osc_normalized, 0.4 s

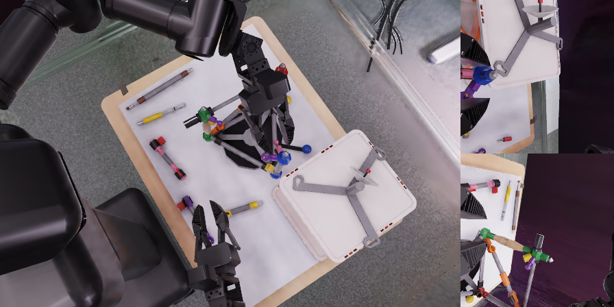R 276 -83 213, 30 92 -25, 92 -21 32, 27. L 483 -50 278, -8 -76 -64, -99 10 0, 40. Camera 270 -193 1102, 13 21 -97, 85 -53 0

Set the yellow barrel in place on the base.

[0.000, 0.000, 0.000, 0.000, 0.000, 0.000, 0.40, 0.007, 0.060, 0.052, -0.001, 0.000, 0.001, 0.14]
